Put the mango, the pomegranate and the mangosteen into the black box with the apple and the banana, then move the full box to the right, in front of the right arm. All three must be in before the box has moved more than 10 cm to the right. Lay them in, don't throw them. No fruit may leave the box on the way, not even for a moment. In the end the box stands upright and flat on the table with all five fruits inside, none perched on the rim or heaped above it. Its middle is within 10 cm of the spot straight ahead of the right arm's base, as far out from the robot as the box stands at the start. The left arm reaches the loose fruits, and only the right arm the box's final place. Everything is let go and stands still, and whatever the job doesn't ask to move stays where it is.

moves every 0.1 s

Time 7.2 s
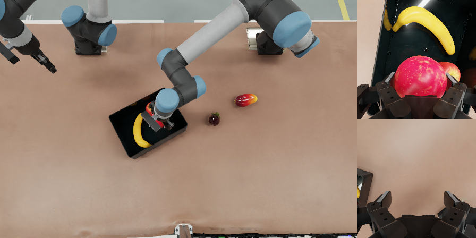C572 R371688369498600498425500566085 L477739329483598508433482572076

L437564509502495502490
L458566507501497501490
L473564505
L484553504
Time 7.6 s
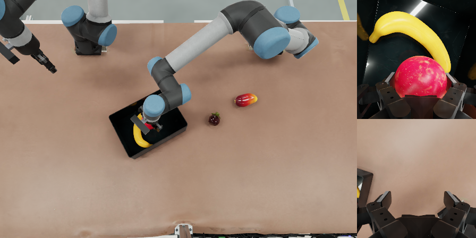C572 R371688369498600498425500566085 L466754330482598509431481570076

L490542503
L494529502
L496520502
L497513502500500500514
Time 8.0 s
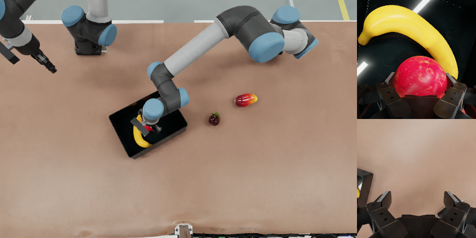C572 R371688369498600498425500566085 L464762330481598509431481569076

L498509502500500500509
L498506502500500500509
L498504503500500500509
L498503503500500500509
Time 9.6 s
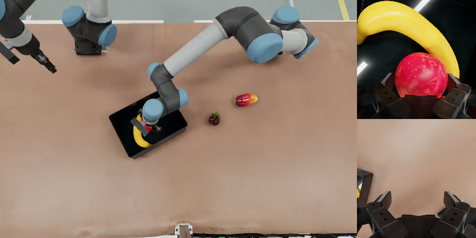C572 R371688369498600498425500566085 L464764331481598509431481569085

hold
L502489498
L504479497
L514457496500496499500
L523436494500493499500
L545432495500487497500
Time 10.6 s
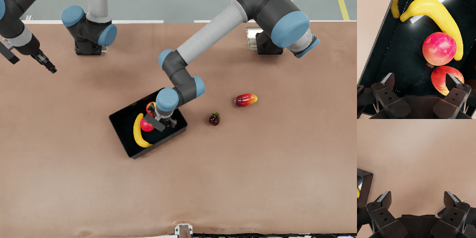C572 R371688369498600498425500566085 L484744331486599506417485554083

L612489507499467492490
L614494508499467492500
L615497509499467492500
L615499509499468492500
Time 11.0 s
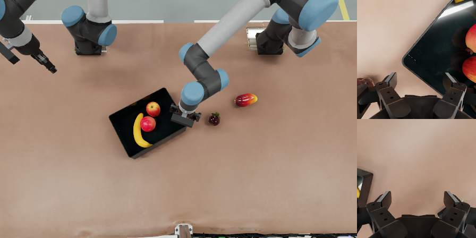C572 R371688369498600498425500566085 L511742333492600502405492530076

L615499509499469492500
L606500509499473493505
L598499508500477494505
L578499506500483496505
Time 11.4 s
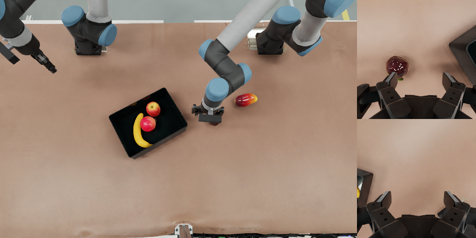C572 R371688369498600498425500566085 L537743335498600500400498507076

L561499505500488497505
L540499503500493499500
L524498501499496500500
L513498500
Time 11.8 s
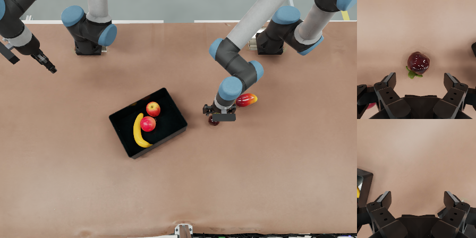C572 R371688369498600498425500566085 L548743336500600501400500500080

L507498499
L503498499
L502498499
L501498499
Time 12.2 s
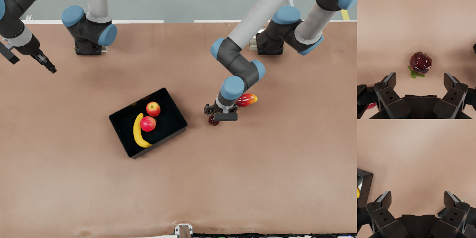C572 R371688369498600498425500566085 L550743336500600500400500499080

hold
hold
hold
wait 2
L498505500501512499500
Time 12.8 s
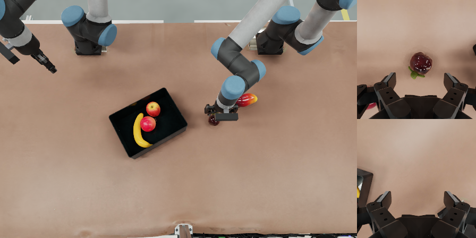C572 R371688369498600498425500566085 L550742336499600500400499499080

L497510500500525499500
L496518500500536499500
L497525500500543500500
L497541501500535500500
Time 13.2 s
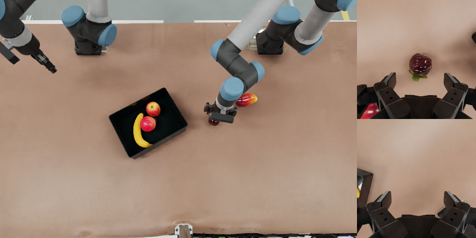C572 R371688369498600498425500566085 L549745335500600499403500524080

L498554502501524500500
L498560502501514500500
L499561502501507499500
L499552502501504499500
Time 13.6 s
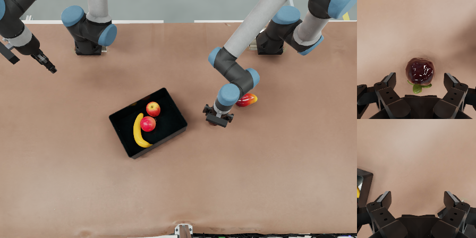C572 R371688369498600498425500566085 L549758335499600500408500538080

L500542502
L500531502
L500522502
L500513502500501500460
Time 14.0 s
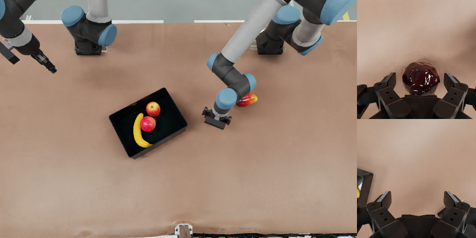C572 R371688369498600498425500566085 L549766335500600500408500539080

L500507502500500500460
L500504502500500500460
L500503502
L500502502500501500460
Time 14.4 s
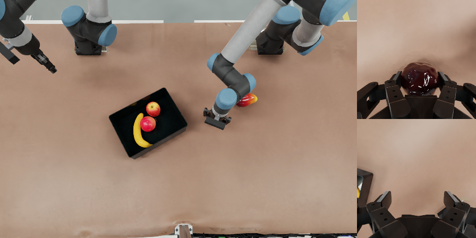C572 R371688369498600498425500566085 L549766335499600500408500539056

L499502502500501499460
L500502502501501499460
L500502502501501499460
L500502502501500499460
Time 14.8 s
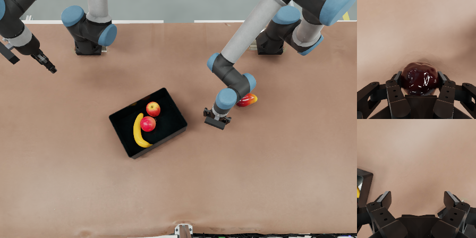C572 R371688369498600498425500566085 L549766335500600500408500539055

L500503502
L500491502
L500480502
L498452501500499500490
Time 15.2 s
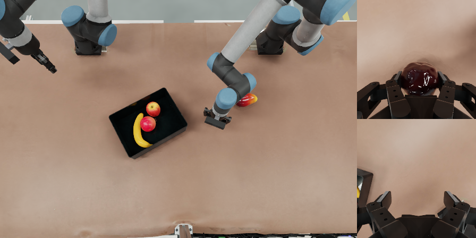C572 R371688369498600498425500566085 L549765336500600500408500539055

L495427500500497500490
L476417494499491500490
L457415489499486500490
L432433483498479500490
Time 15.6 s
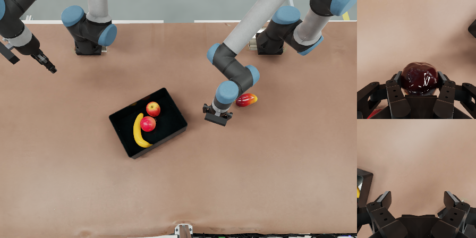C572 R371688369498600498425500566085 L545747334500600500406500533055

L413451478498474499490
L399470474497470499490
L390484472497467499490
L386493471497466499490
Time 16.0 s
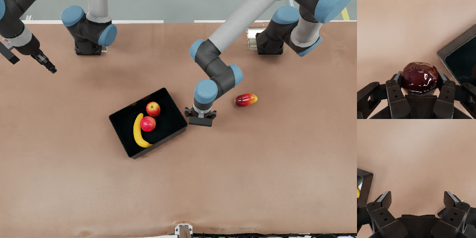C572 R371688369498600498425500566085 L522738328501600498400501510055

L384498471497465499490
L386500472498467499490
L389501472498470499490
L404513477498475499490
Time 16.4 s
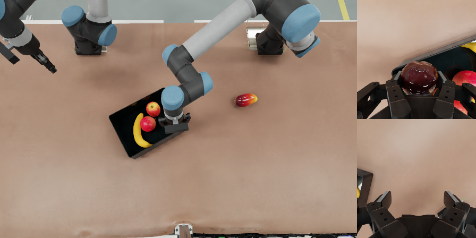C572 R371688369498600498425500566085 L495737320503600496402502482055

L418525481498479499490
L443547488499486499490
L463565493499491499490
L479571497500495499490
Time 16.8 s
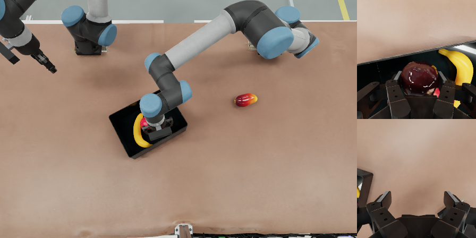C572 R371688369498600498425500566085 L480746316504600495405502468055

L489571499
L494559501
L497547502
L498534502
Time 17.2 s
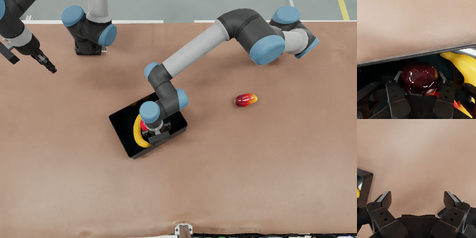C572 R371688369498600498425500566085 L478760315504600495406502466055

L499524502
L499516502500500500514
L499511502500500500513
L499508503500500500513
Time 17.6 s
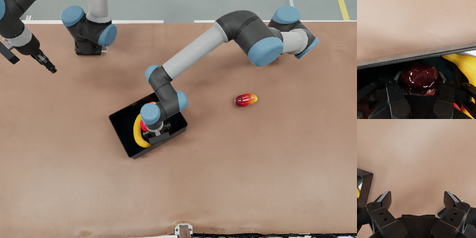C572 R371688369498600498425500566085 L478763315504600495406502466055

L499506503500501499514
L500505503500501499514
L500505502
L500503502
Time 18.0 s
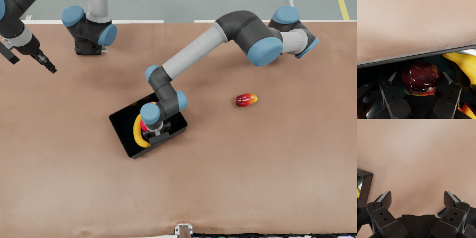C572 R371688369498600498425500566085 L478765316504600495406502466068

L500502501
hold
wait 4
L499488500
L499478500
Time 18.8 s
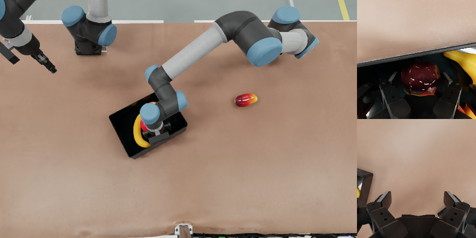C572 R371688369498600498425500566085 L478765316505600495406503467068

L503453504501504501500
L507429507501508501500
L528422516501515501500
L548423524501521501500
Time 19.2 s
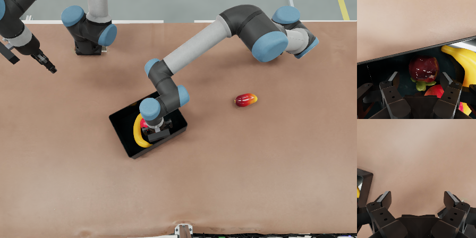C572 R371688369498600498425500566085 L480752318505600496404503473068

L570441532501528501517
L587459537501532501517
L598476540502536501517
L604487541502539501517
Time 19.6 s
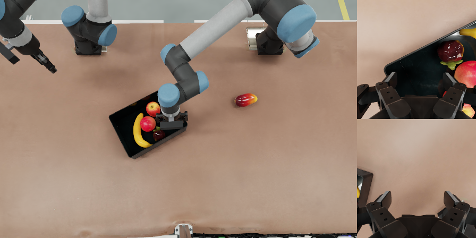C572 R371688369498600498425500566085 L499742327504600496400503499081

L607494542502541501509
L608498542502543501500
L609499543502544501500
L609500543502544501500
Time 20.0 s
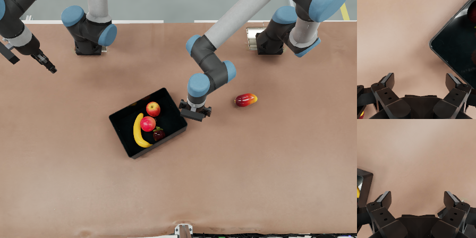C572 R371688369498600498425500566085 L524741337502600497406503534085

L609500543502544501500
L608501543502544501500
L608501542502542501500
L608501543502541501500
